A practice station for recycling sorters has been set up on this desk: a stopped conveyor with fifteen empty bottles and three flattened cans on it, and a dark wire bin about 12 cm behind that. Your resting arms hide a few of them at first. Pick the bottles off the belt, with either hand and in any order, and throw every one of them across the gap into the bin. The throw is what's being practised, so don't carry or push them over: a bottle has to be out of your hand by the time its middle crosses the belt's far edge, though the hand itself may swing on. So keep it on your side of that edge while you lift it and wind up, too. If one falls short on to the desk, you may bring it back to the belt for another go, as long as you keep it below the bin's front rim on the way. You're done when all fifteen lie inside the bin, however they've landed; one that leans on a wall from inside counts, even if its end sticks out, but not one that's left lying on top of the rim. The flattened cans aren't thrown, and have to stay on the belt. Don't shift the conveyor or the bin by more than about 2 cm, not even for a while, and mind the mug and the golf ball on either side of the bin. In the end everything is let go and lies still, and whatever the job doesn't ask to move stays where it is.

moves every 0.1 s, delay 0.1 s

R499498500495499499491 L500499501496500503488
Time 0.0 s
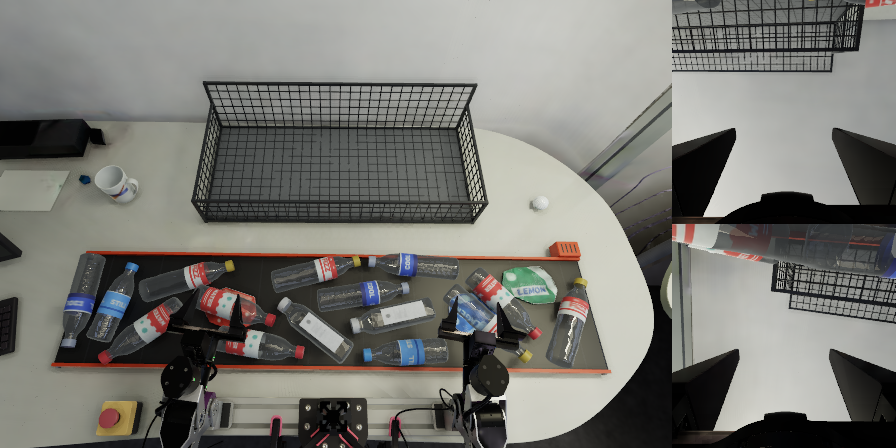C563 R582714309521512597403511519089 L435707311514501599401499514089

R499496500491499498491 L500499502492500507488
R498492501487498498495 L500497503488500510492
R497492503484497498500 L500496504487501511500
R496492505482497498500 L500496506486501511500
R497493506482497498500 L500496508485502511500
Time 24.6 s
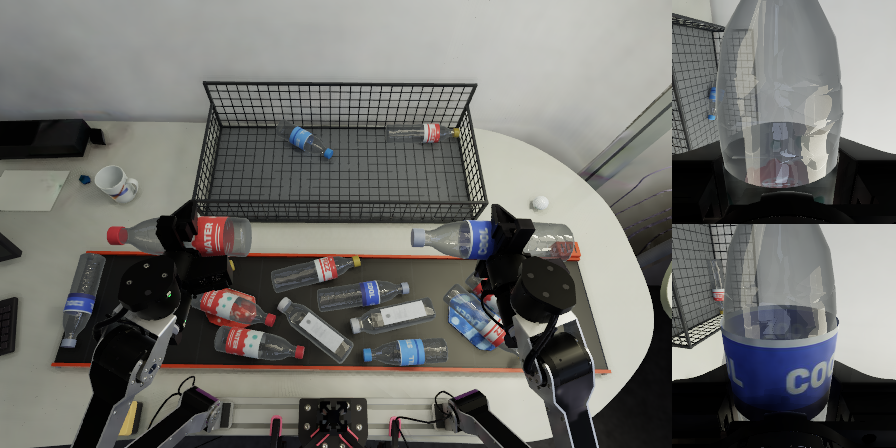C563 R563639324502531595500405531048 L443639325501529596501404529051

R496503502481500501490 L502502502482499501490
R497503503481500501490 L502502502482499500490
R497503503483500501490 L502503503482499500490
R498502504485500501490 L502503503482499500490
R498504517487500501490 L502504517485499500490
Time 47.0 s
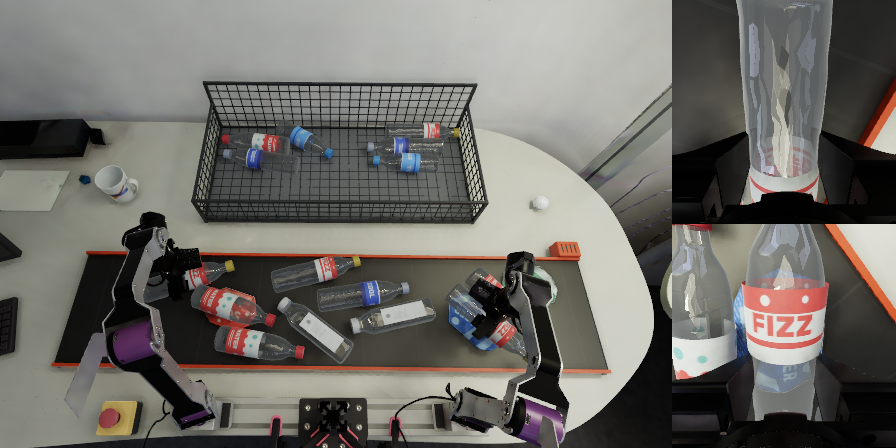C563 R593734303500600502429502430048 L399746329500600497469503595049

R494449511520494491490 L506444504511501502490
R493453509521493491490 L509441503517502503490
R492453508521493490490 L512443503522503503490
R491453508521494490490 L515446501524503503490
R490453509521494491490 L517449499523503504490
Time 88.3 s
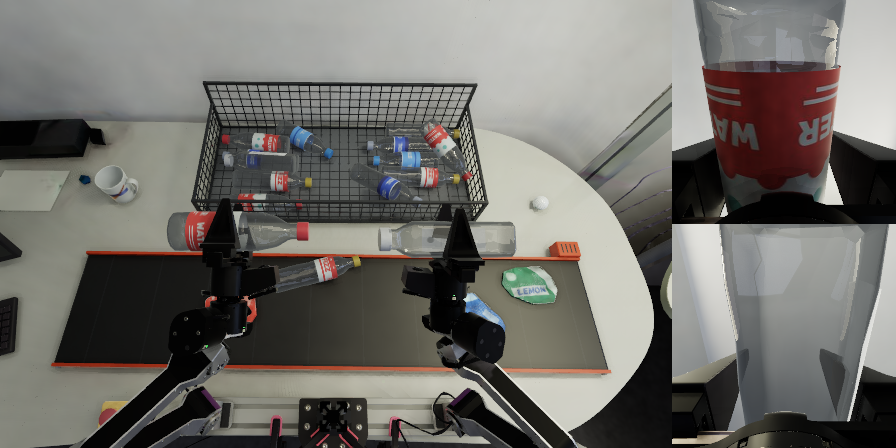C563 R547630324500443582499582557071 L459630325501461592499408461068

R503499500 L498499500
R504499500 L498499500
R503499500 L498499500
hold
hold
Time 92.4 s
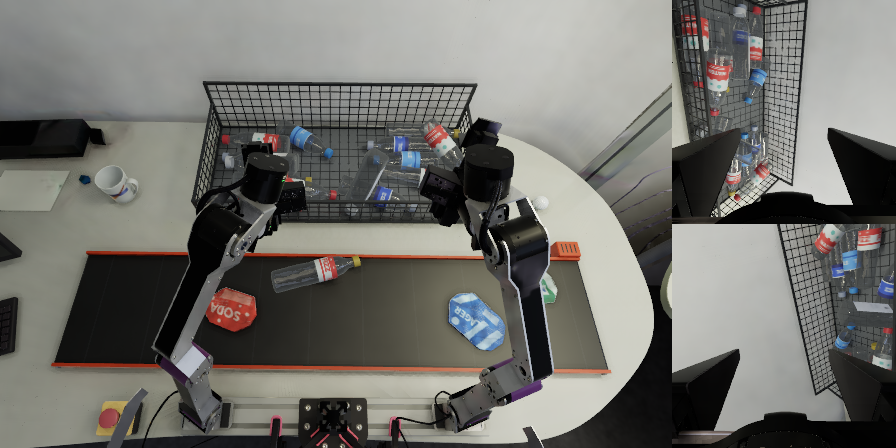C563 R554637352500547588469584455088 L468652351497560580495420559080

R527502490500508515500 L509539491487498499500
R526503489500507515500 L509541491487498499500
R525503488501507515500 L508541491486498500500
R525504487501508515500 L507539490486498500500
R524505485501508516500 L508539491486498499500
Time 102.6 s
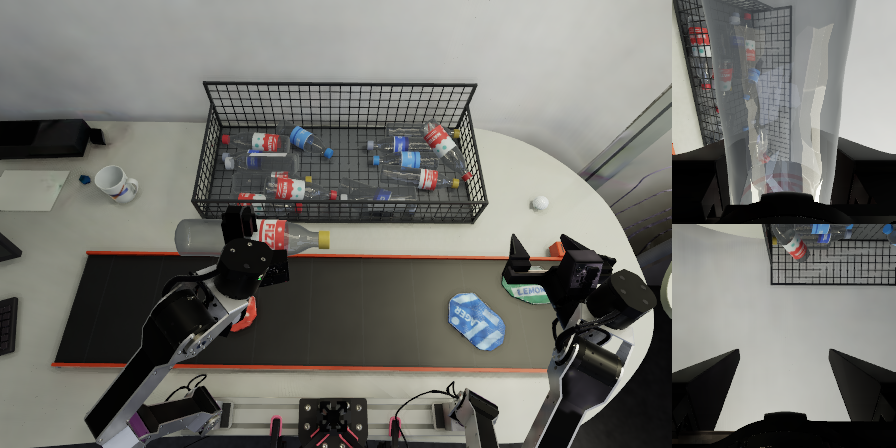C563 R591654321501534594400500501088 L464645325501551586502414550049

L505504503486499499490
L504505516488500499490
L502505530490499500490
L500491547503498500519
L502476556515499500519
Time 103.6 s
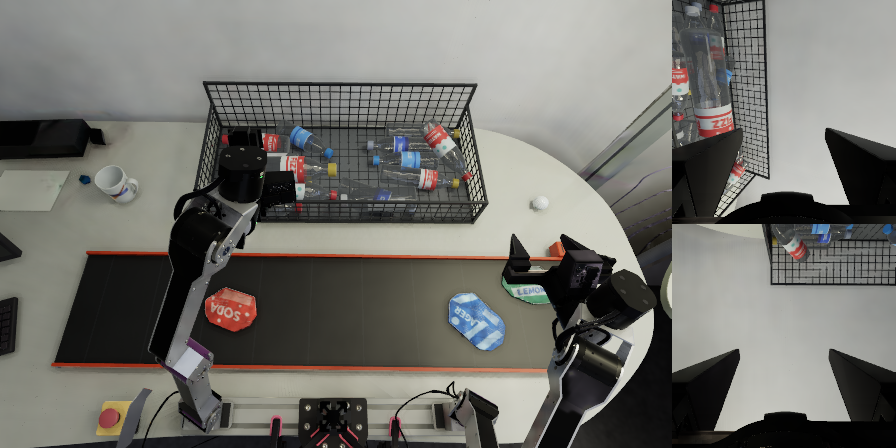C563 R591654321501534594400500501088 L466635353500542591501409542087

L498498468
L498498475
L499499479
L500501481
L501502480
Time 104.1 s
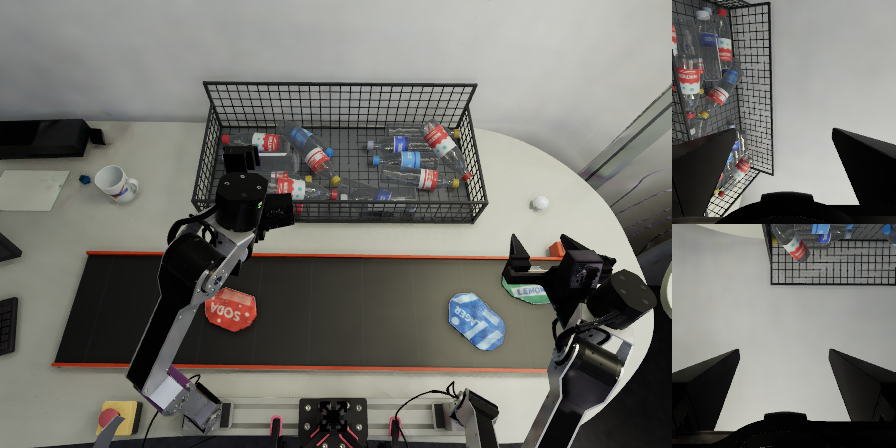C563 R591654321501534594400500501088 L466635342500542591501409542089

L499499484
L499499487
L499500488
L499500489
L499500490
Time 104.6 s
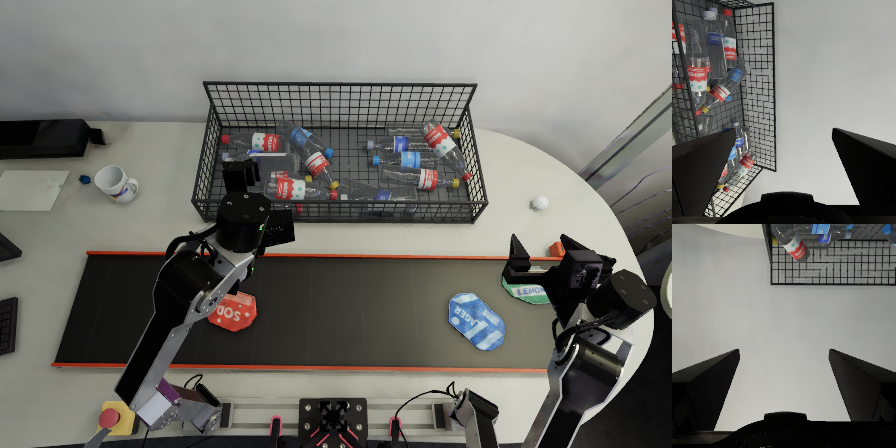C563 R591654321501534594400500501088 L466635337501541591500409541089

L499500490
L499500490
L499500491
L499499494
L499500496
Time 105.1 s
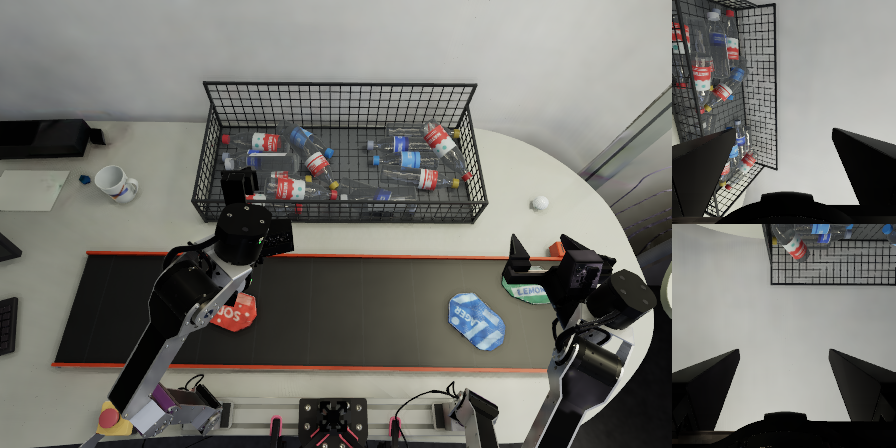C563 R591654321501534594400500501088 L466635333501541591500409541089

L499500498
hold
hold
hold
hold
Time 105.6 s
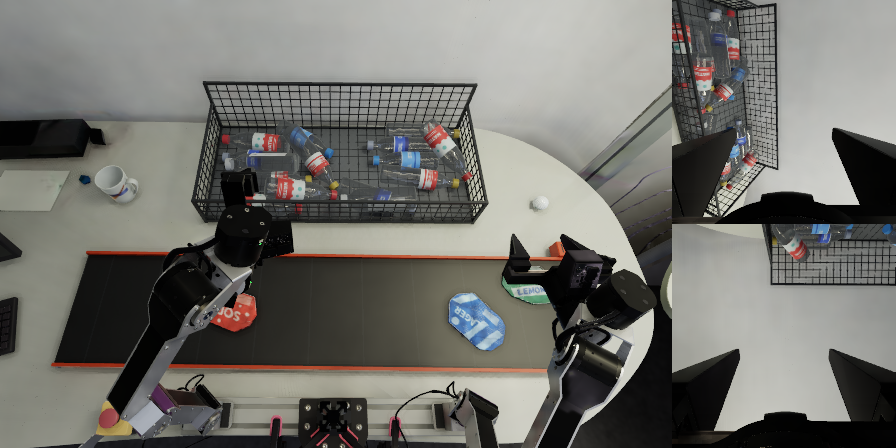C563 R591654321501534594400500501088 L465635333501541591500409541089

hold
hold
hold
hold
hold
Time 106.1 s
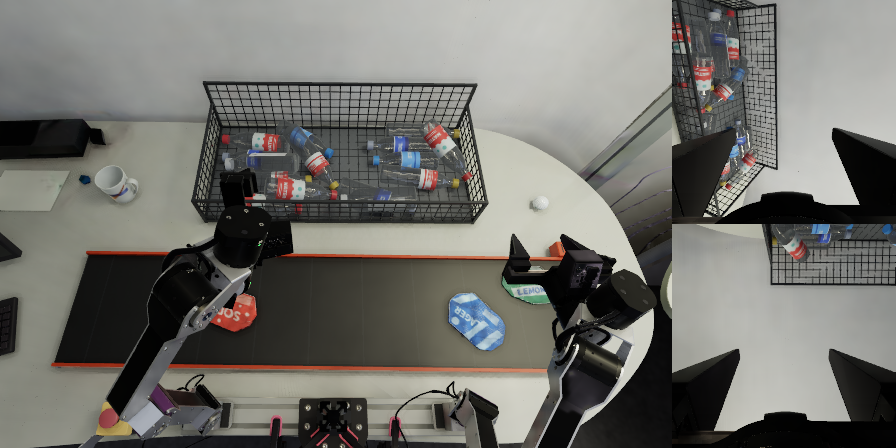C563 R591654321501534594400500501088 L465635333501541591500409541089

hold
hold
hold
hold
hold
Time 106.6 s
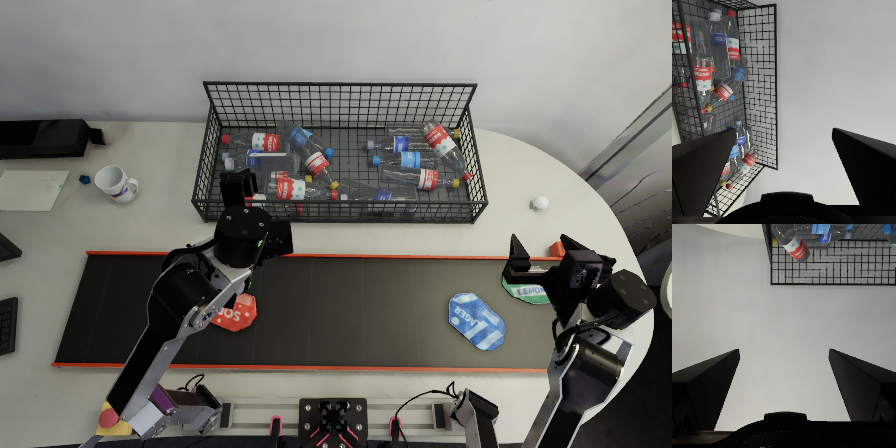C563 R591654321501534594400500501088 L465635333501541591500409541089

done
